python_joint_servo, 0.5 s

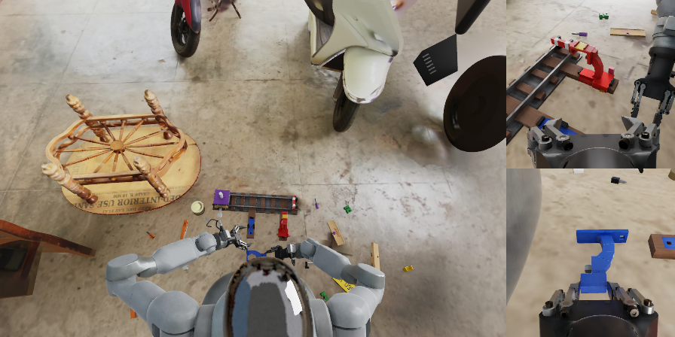R joints -36 56 -46 60 11 14 -34, 291 -36 13, -3 74 -68, 100 4 0, 38. L joints 24 -39 58 -92 -41 8 8, 380 52 151, 30 -64 -70, -91 -42 0, 89. Camera 46 17 1541, 47 1 -88, 0 -100 -1
right.servo_j([-0.626, 0.983, -0.805, 1.048, 0.197, 0.249, -0.595])
right.gripper.move(0.038)
left.servo_j([0.417, -0.672, 1.015, -1.611, -0.720, 0.145, 0.135])
left.gripper.move(0.089)

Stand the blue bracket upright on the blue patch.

right.servo_j([-0.603, 0.888, -0.809, 1.259, 0.160, 0.135, -0.583])
right.gripper.move(0.000)
left.servo_j([0.450, -0.583, 1.008, -1.637, -0.746, 0.097, 0.114])
